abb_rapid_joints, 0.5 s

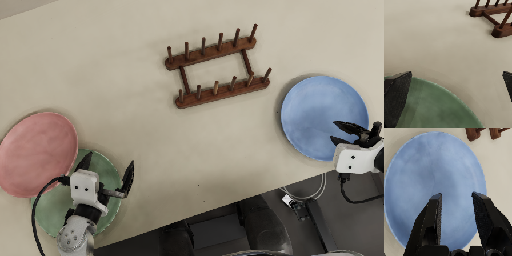R joints 32 -58 -30 -13 2 -16 45, 215 -292 82, 69 30 -67, 73 -26 63, 29. L joints 7 33 14 -25 -29 35 -30, 282 165 56, 79 -48 -38, -47 -87 15, 84. Camera 147 31 836, 20 -6 -98, -27 -96 0
T_ROB_R: MoveAbsJ [32.1,-57.6,-30.4,-13.0,1.7,-15.5,45.0], vmax, fine, tool0;
T_ROB_R: g_MoveTo 29.4;
T_ROB_L: MoveAbsJ [6.7,33.0,14.2,-25.0,-29.4,34.6,-29.8], vmax, fine, tool0;
T_ROB_L: g_MoveTo 84.4;

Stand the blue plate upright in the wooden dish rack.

T_ROB_R: MoveAbsJ [33.2,-60.9,-37.9,12.2,-20.3,-58.5,42.9], vmax, fine, tool0;
T_ROB_R: g_MoveTo 28.4;
